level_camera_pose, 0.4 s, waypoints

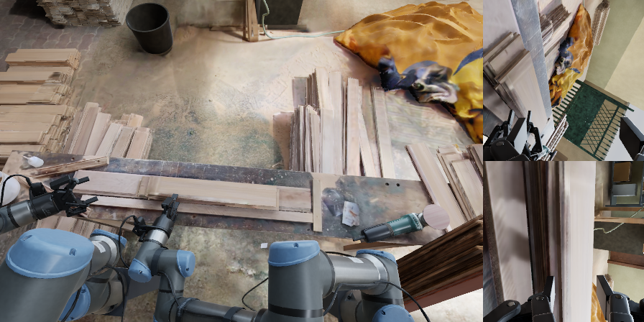R -272 947 219, 13 50 86, 3 -86 50, 42. L -526 799 227, 78 36 51, 3 -84 54, 87. Camera 1013, 0 92 38, 100 0 0
R432737305513550586503414550042 L369700307578536551503416554087

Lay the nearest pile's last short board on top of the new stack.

R434728300512550586504414550042 L368700307578536552503416554088
